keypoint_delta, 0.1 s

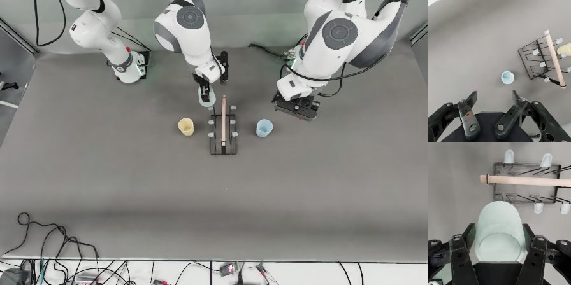R -59 685 475, 4 100 3, 2 3 -100, 65. L 258 651 356, 2 100 1, -91 2 42, 85. Camera 940, -4 94 34, 100 4 0

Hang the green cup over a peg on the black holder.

R518516488489502452486497533 L503499506492498500501501497
